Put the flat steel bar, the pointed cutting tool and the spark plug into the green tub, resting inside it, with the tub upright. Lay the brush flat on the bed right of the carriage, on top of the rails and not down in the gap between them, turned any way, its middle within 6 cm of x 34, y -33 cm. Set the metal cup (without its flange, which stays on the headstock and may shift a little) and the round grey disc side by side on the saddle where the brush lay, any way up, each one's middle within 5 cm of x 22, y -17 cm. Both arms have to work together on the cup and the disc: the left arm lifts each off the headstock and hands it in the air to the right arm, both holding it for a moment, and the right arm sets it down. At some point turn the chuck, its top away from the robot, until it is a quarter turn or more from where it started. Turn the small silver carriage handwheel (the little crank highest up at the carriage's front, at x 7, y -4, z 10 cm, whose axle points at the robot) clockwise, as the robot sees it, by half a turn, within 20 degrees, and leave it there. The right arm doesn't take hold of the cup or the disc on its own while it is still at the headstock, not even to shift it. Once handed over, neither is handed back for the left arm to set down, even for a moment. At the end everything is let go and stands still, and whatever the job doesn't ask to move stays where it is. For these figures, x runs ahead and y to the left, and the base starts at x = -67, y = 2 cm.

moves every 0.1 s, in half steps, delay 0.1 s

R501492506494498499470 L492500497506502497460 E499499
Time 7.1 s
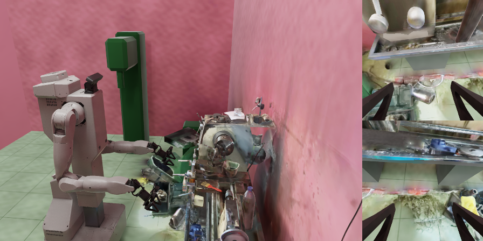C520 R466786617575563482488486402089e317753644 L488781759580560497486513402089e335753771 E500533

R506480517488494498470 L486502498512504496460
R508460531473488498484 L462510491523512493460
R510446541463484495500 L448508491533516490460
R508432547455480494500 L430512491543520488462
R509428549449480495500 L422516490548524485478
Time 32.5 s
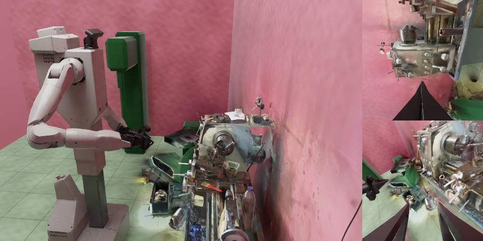C520 R453680644551534579575527440044e324642569 L443717739596525489475597503000e316664813 E500533

B519496500
B519496500
B519495500
B519495500
B519495500
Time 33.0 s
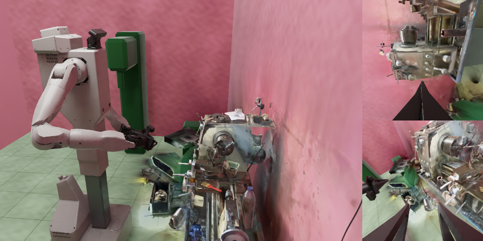C520 R459680642551534579575527440044e329642567 L449717737596525489475597503000e321664811 E500533

B519496500
B519496500
B519496500
B519496500
B519495500
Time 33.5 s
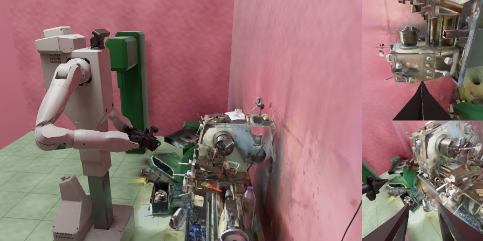C520 R465680640551534579575527440044e335642565 L454717735596525489475597503000e327664809 E500533

B519495500
B519495500
B519495500
B519496500
B519496500
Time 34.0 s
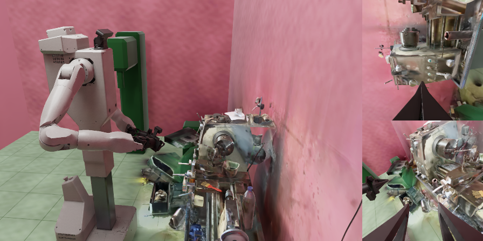C520 R471680638551534579575527440044e341642563 L460717733596525489475597503000e333664807 E500533

B519496500
B519496500
B519495500
B519495500
B519495500
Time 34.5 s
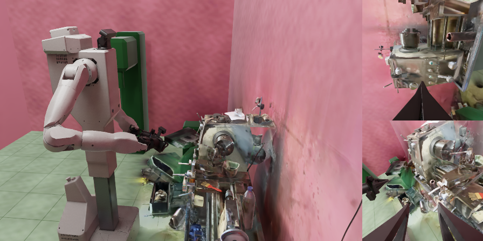C520 R477680636551534579575527440044e347642561 L466717731596525489475597503000e339664805 E500533

B519495500
B519496500
B518496500
B518496500
B519496500
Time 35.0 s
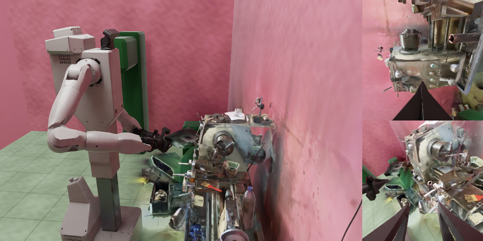C520 R483680634551534579575527440044e353642559 L472717729596525489475597503000e345664803 E500533

B519495500
B519495500
B519495500
B519496500
B519496500
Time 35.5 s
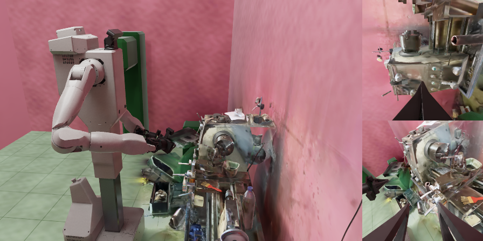C520 R488680632551534579575527440044e358642557 L477717727596525489475597503000e350664801 E500533

B519496500
B519496500
B519495500
B519495500
B519495500
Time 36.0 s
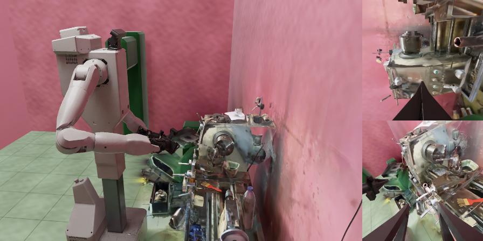C520 R494680631551534579575527440044e364642555 L483717725596525489475597503000e356664799 E500533

B519495500
B519496500
B519496500
B519496500
B519496500
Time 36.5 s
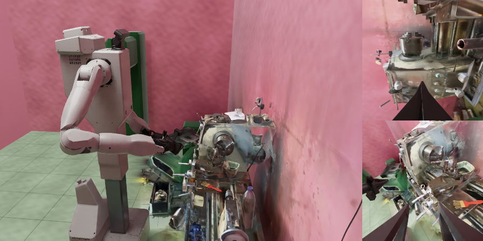C520 R500680629551534579575527440044e370642553 L489717723596525489475597503000e362664797 E500533

B519495500
B519495500
B519495500
B519495500
B519496500
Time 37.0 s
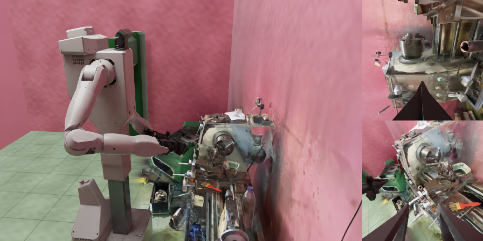C520 R505680627551534579575527440044e376642551 L495717721596525489475597503000e368664795 E500533

B519496500
B519496500
B519496500
B519495500
B519495500
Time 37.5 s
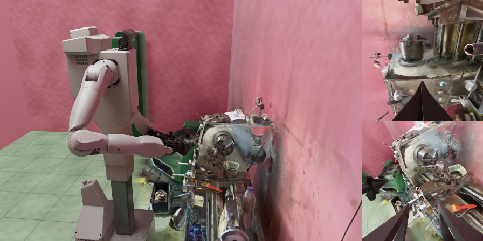C520 R511680625551534579575527440044e381642549 L501717719596525489475597503000e373664794 E500533

B519495500
B519496500
B519496500
B519496500
B519495500
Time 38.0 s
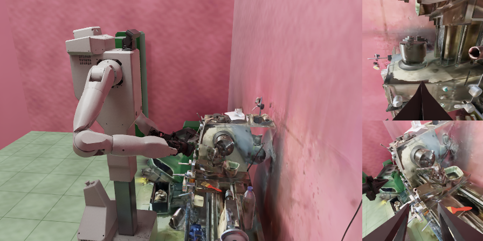C520 R517680623551534579575527440044e387642547 L506717717596525489475597503000e379664792 E500533

B519495500
B519495500
B519496500
B519496500
B519496500
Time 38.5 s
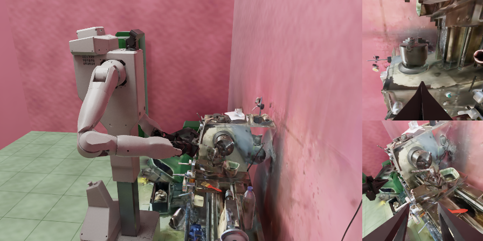C520 R523680621551534579575527440044e393642545 L512717715596525489475597503000e385664790 E500533

B519495500
B519495500
B519495500
B519496500
B519496500
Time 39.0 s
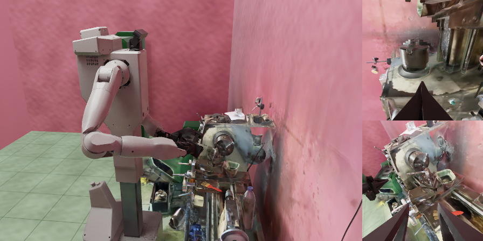C520 R529680619551534579575527440044e399642544 L518717713596525489475597503000e391664788 E500533

B519496500
B519496500
B519495500
B519495500
B519495500
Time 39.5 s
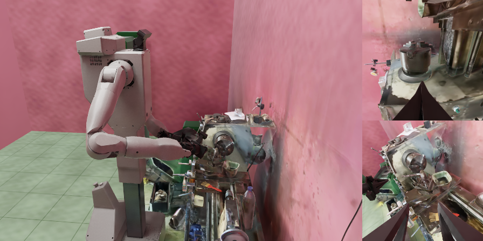C520 R534680617551534579575527440044e405642542 L524717712596525489475597503000e397664786 E500533

B519495500
B519496500
B519496500
B518496500
B518496500
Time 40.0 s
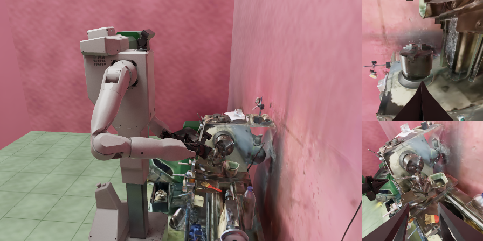C520 R540680615551534579575527440044e410642540 L530717710596525489475597503000e402664784 E500533

B519495500
B519495500
B514496500
B509497500
hold
